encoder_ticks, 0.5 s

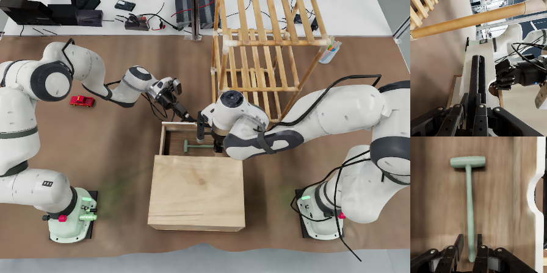R joints 69 1 -7 -140 5 145 -29, 220 -80 152, 0 9 -100, 100 -3 -1, 27. L joints -5 47 -29 -107 -61 105 61, 338 27 155, -66 -74 -12, -19 0 98, 16. Camera -205 -8 1160, 42 -2 -91, -2 -100 2
2837,2061,1972,451,2099,3703,1722,27,1987,2578,1722,833,1356,3240,2745,16

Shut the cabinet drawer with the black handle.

2837,2063,1972,459,2101,3695,1722,26,1987,2578,1722,833,1356,3240,2745,0
